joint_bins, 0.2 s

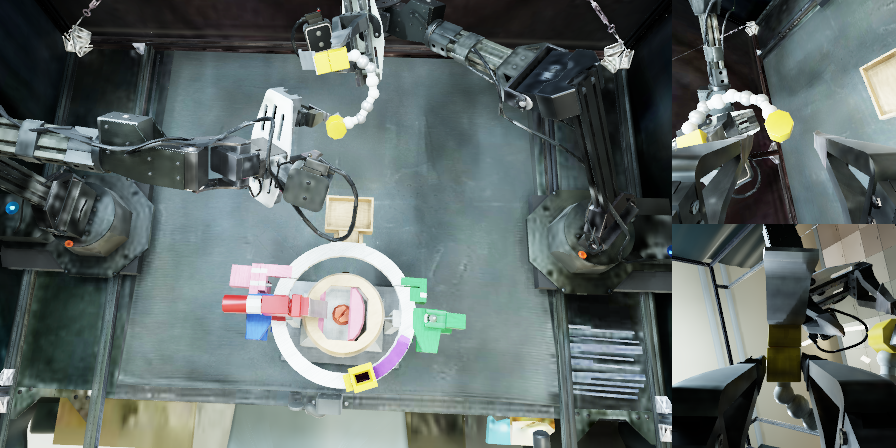R joints -41 38 -18 119 111 18, 169 4 370, -74 40 54, -64 -22 -73, 26. L joints -8 -8 5 40 59 10, 64 28 336, 47 -62 -63, -67 22 -71, 51. Camera -254 -10 1008, 27 1 -96, 4 -100 0

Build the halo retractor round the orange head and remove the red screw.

128 128 128 128 128 128 2 130 130 129 128 124 127 226
